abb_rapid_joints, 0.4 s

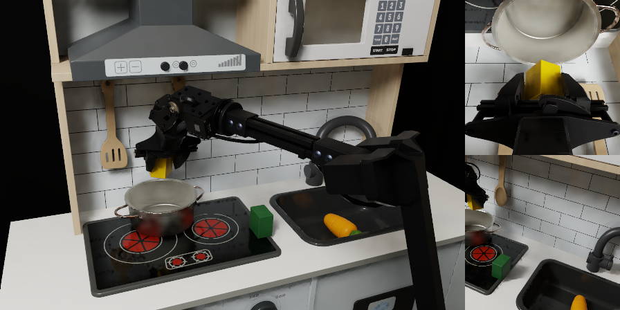R joints 26 19 -21 -17 57 31, 439 173 178, 63 4 -78, -2 100 4, 40. Camera -190 334 467, 84 -38 -39, -40 -92 3
MoveAbsJ [26.4,19.0,-21.4,-16.8,56.7,31.1], vmax, fine, tool0;
g_MoveTo 39.8;

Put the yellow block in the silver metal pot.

MoveAbsJ [26.6,22.1,-25.5,-14.0,62.0,27.8], vmax, fine, tool0;
g_MoveTo 0.0;
